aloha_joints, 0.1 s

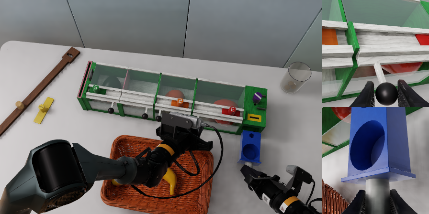R joints -27 109 -7 -60 -58 47, 254 -246 61, 65 52 -55, -3 -71 -70, 20. L joints -57 130 -61 -38 -38 -7, 354 -94 93, 72 -50 -49, -30 -86 42, 18. Camera 20 -35 939, 41 5 -91, 12 -99 0
[-0.986, 2.263, -1.058, -0.668, -0.668, -0.128, 0.18, -0.464, 1.909, -0.120, -1.044, -1.014, 0.819, 0.20]

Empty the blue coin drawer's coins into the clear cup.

[-0.986, 2.263, -1.058, -0.668, -0.668, -0.128, 0.11, -0.474, 1.914, -0.113, -1.045, -1.029, 0.806, 0.06]
